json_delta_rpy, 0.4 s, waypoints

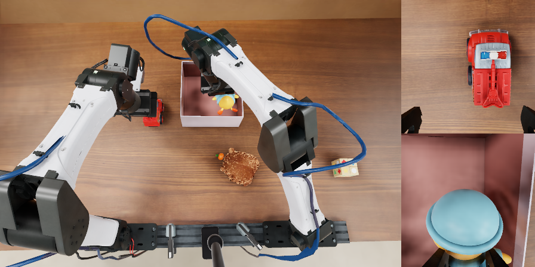R 416 -52 99, 14 -26 -95, -5 -97 26, 31. L 348 201 128, 24 1 -97, -2 -100 -2, 79. Camera 61 29 780, 30 -1 -95, -2 -100 0

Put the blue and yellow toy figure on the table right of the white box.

{"right": {"position": {"x": 6.3, "y": 5.1, "z": 51.2}, "rotation": {"roll": 2.3, "pitch": -4.3, "yaw": 0.4}, "grip": 0.00}, "left": {"position": {"x": -8.9, "y": 11.3, "z": 11.0}, "rotation": {"roll": -0.5, "pitch": -1.5, "yaw": -0.5}, "grip": 0.87}}
